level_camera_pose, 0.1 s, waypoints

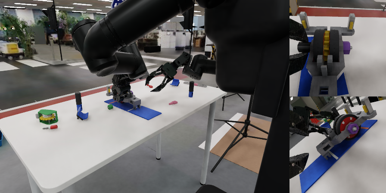R 22 293 953, -75 53 -41, 65 70 -28, 40. L -152 352 970, -30 69 66, 47 71 -53, 24. Camera 403, 0 34 94, 100 0 0
R505573488425553459565570472040 L462588493470569566547571447024

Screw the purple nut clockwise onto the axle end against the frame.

R505573488426553460565570472041 L460587493469569566547571448000
